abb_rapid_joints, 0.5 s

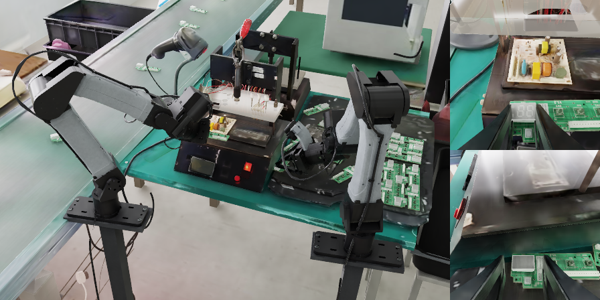R joints 16 94 27 19 -47 -38, 270 -104 42, 24 83 -51, 96 -28 -2, 39. L joints -54 67 31 -11 -39 -32, 256 135 119, 82 -7 -57, -10 -100 -2, 24. Camera -876 -176 883, 80 17 -58, 21 -98 0
T_ROB_R: MoveAbsJ [16.3,94.0,27.1,19.0,-46.6,-37.9], vmax, fine, tool0;
T_ROB_R: g_MoveTo 38.8;
T_ROB_L: MoveAbsJ [-54.1,67.3,31.1,-10.5,-38.7,-32.1], vmax, fine, tool0;
T_ROB_L: g_MoveTo 23.6;

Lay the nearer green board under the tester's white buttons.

T_ROB_R: g_MoveTo 39.0;
T_ROB_L: MoveAbsJ [-19.1,43.8,15.3,-4.7,-14.0,-8.4], vmax, fine, tool0;
T_ROB_L: g_MoveTo 11.6;
